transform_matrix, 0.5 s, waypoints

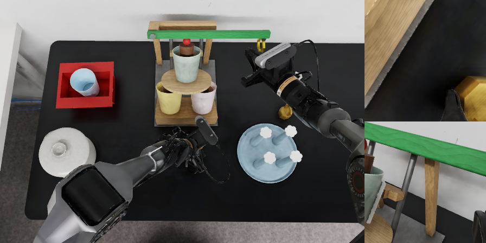R 519 -189 215, 82 47 -34, 50 -87 0, 0. L 314 -51 18, 18 -30 -94, -86 -52 0, 37. Camera 149 -6 859, 28 -1 -96, -2 -100 0
right matrix: 0.296 0.497 0.816 0.519 0.172 -0.868 0.466 -0.189 0.940 0.002 -0.342 0.215; gripper: 0.000
left matrix: 0.485 -0.856 0.181 0.314 -0.802 -0.518 -0.298 -0.051 0.348 -0.001 -0.937 0.018; gripper: 0.037

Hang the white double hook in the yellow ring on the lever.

right matrix: 0.409 0.358 0.839 0.492 0.065 -0.929 0.364 -0.211 0.910 -0.095 -0.403 0.206; gripper: 0.015
left matrix: 0.485 -0.855 0.181 0.313 -0.805 -0.518 -0.289 -0.050 0.341 -0.006 -0.940 0.021; gripper: 0.054
